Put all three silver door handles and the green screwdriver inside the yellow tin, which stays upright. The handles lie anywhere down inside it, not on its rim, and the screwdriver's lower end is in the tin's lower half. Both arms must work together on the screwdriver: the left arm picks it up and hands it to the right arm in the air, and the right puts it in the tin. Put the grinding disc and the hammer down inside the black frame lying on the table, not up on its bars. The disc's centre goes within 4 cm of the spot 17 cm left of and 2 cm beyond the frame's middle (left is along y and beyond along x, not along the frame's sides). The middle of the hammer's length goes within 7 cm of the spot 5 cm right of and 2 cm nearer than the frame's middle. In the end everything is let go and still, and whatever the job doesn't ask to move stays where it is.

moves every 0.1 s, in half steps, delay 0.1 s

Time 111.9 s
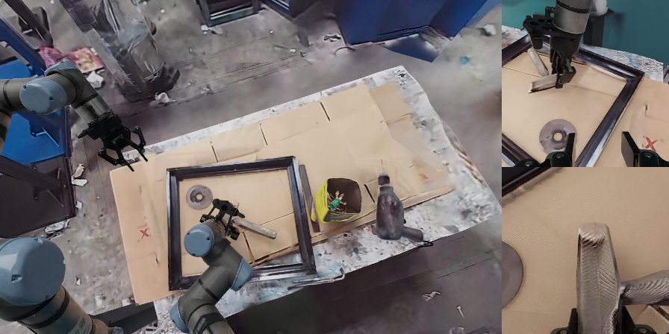C572 R485767282513595527589501455040 L423713318549564441423500436046

R501506494
R502504496
R502504498
hold
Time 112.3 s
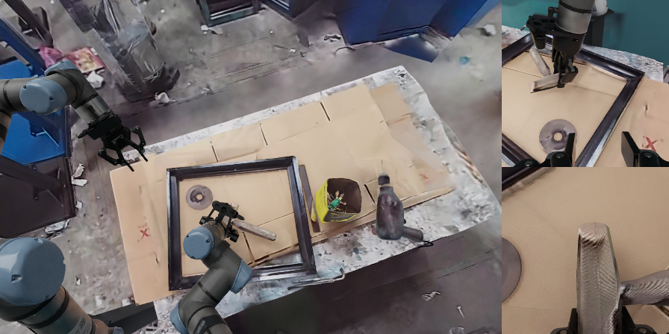C572 R485767281513595527589501455040 L423713318549564441423500436046

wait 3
R500518500
R500552500
R500568500
R500560500
R500542500
R500524500
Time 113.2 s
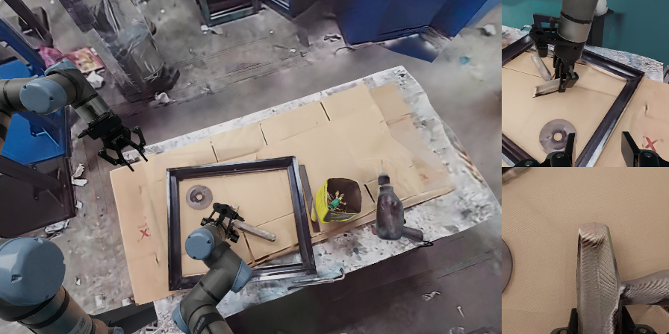C572 R485773281513595527589501455040 L423713318549564441423500436046

R500512500
R500506500
hold
hold
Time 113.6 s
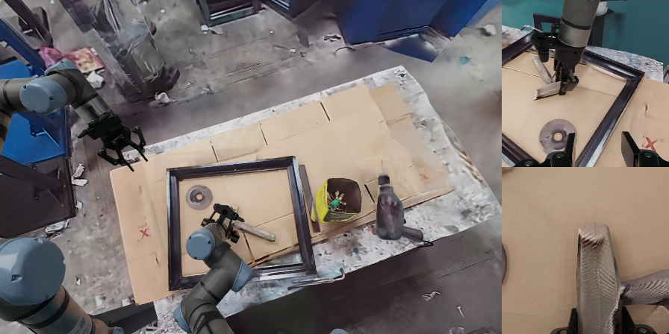C572 R485776281513595527589501455040 L423713318549564441423500436046

hold
R500496500
R500496500502500498517
R500496500502500498517
R500496500502500500517
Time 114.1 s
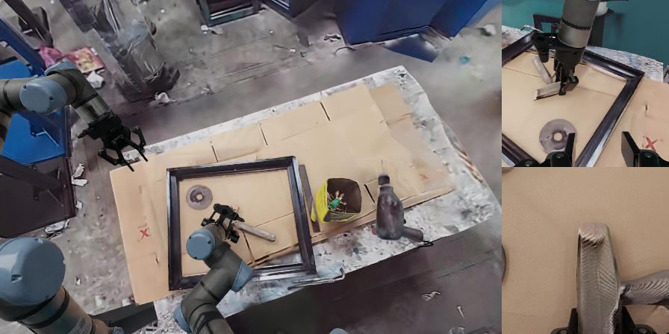C572 R485776281513595527589500455040 L423713318549564441423500436046

R500496500502500500517
R500496500500500500517
R500498498
R497484490
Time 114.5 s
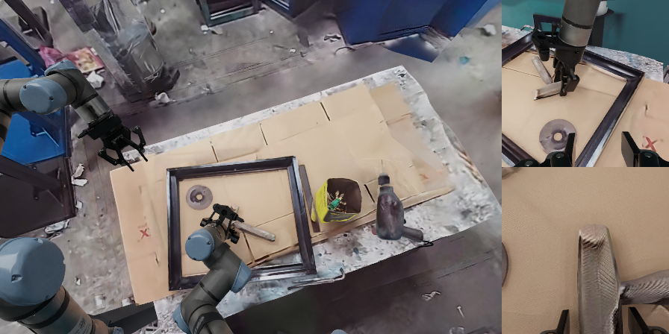C572 R485775281514595528589500455057 L423713318549564441423500436046

R492470483
R485440472
R480416462
R480396462
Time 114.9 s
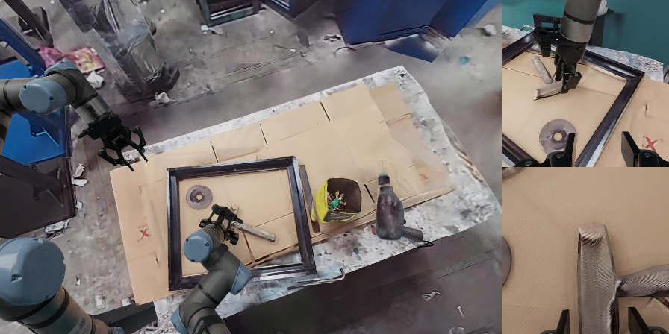C572 R484772279514595528589500455057 L423713318549564441423500436046

R482382464
R487390473
R492400483
R497430490
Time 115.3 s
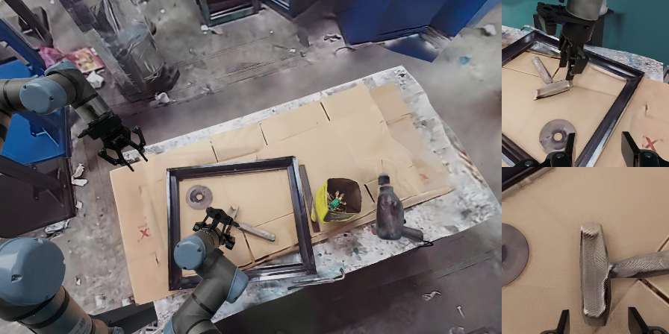C572 R482759275514595528589500455057 L423713318549564441423500436046

R497454494
R500476498
R500488500
R500496500
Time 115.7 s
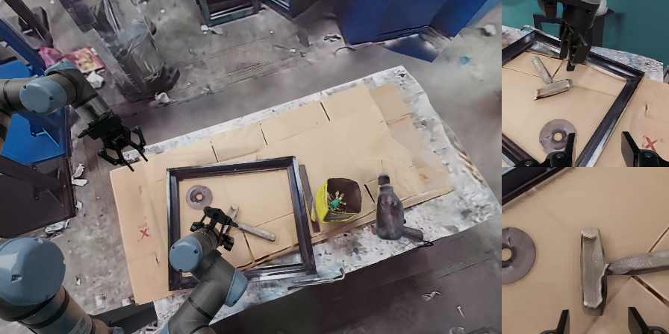C572 R482752274514595528589500455057 L423713318549564441423500436046

hold
hold
hold
hold
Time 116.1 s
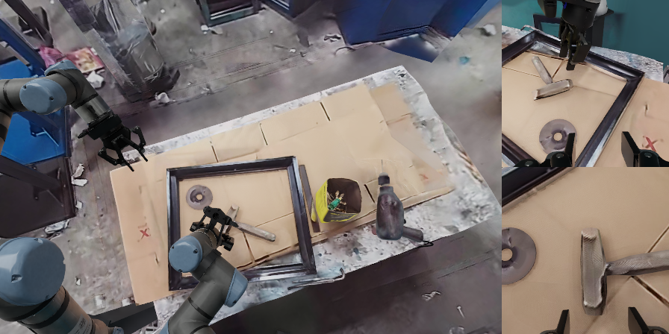C572 R482751274514595528589500455057 L423713318549564441423500436046

hold
hold
hold
hold
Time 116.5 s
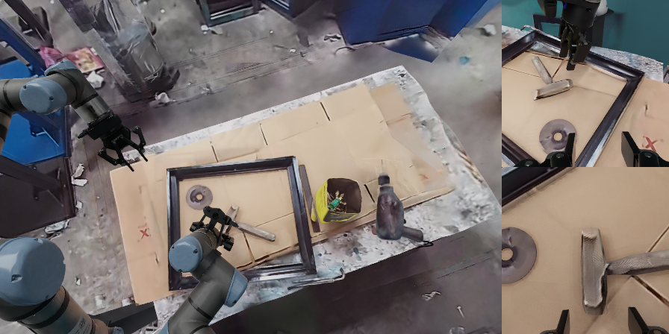C572 R481751274514595528589500455057 L423713318549564441423500436046

hold
hold
hold
hold
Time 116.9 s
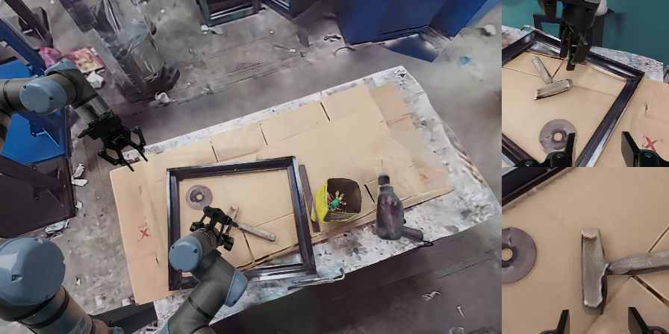C572 R481752274514595528589500455057 L423713318549564441423500436046

hold
hold
hold
hold
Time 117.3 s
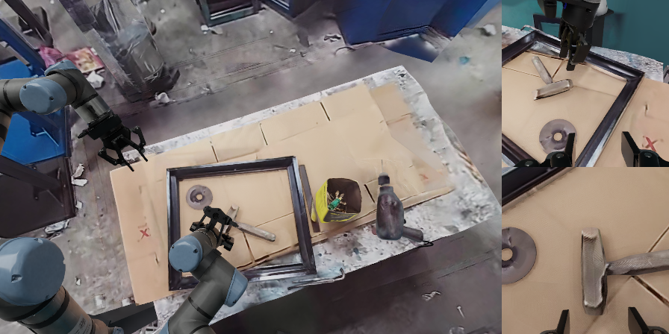C572 R481752274514595528589500455057 L423713318549564441423500436046

done
